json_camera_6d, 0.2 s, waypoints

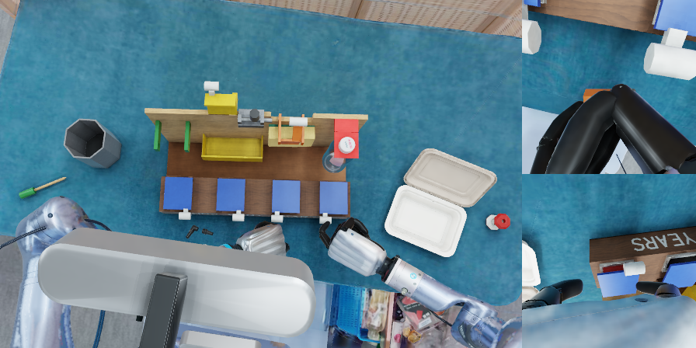R 182 115 981, -4 -29 96, -99 -12 -8, 59, tips -20 85 127, -34 130 146, -35 76 91, -47 74 74, -60 69 60. L 10 165 1038, 1 23 97, 99 -14 2, 45, tips 11 91 125, 30 123 148, 31 83 91, 43 85 73, 56 79 58. Camera 1107, 0 -17 -98
{"right": {"position": [0.182, 0.115, 0.981], "rotation": [-0.141, 0.948, 0.284, -0.989, -0.124, -0.078], "gripper": 0.059, "thumb": [-0.020, 0.085, 0.127], "index": [-0.034, 0.130, 0.146], "middle": [-0.035, 0.076, 0.091], "ring": [-0.047, 0.074, 0.074], "little": [-0.060, 0.069, 0.060]}, "left": {"position": [0.010, 0.165, 1.038], "rotation": [-0.141, -0.963, 0.230, 0.990, -0.140, 0.019], "gripper": 0.045, "thumb": [0.011, 0.091, 0.125], "index": [0.030, 0.123, 0.148], "middle": [0.031, 0.083, 0.091], "ring": [0.043, 0.085, 0.073], "little": [0.056, 0.079, 0.058]}}

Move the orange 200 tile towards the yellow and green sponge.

{"right": {"position": [0.195, 0.157, 1.005], "rotation": [-0.085, 0.956, 0.282, -0.996, -0.081, -0.025], "gripper": 0.068, "thumb": [-0.020, 0.085, 0.127], "index": [-0.034, 0.131, 0.146], "middle": [-0.035, 0.076, 0.091], "ring": [-0.047, 0.074, 0.074], "little": [-0.060, 0.069, 0.060]}, "left": {"position": [0.058, 0.170, 1.045], "rotation": [-0.007, -0.985, 0.174, 1.000, -0.009, -0.008], "gripper": 0.028, "thumb": [0.011, 0.090, 0.126], "index": [0.030, 0.124, 0.148], "middle": [0.031, 0.083, 0.091], "ring": [0.043, 0.085, 0.073], "little": [0.056, 0.079, 0.058]}}
